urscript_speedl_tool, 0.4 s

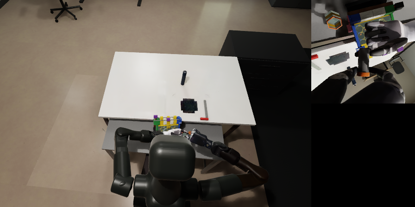R 237 1079 431, -33 64 69, -91 -40 -7, 19, tips -10 88 172, -11 129 185, -17 88 124, -37 96 123, -56 103 119. L 222 1104 427, 84 -30 -45, 54 51 67, 31, tips -10 94 166, -12 151 169, 6 108 114, 22 106 114, 43 109 112. Camera 1281, 1 85 53, 100 -1 0

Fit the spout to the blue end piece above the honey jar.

speedl(in_tool([0.000, 0.000, 0.000, 0.00, 0.00, 0.00]), a=5) # right
rq_move(255) # right
set_thumb([0.000, 0.000, 0.000]) # right
set_index([0.000, 0.000, 0.000]) # right
set_middle([0.000, 0.000, 0.000]) # right
set_ring([0.000, 0.000, 0.000]) # right
set_little([0.000, 0.000, 0.000]) # right
speedl(in_tool([0.005, -0.002, -0.044, 0.00, 0.00, 0.00]), a=5) # left
rq_move(161) # left
set_thumb([0.000, 0.000, 0.000]) # left
set_index([0.000, 0.000, 0.000]) # left
set_middle([0.000, 0.000, 0.000]) # left
set_ring([0.000, 0.000, 0.000]) # left
set_little([0.000, 0.000, 0.000]) # left
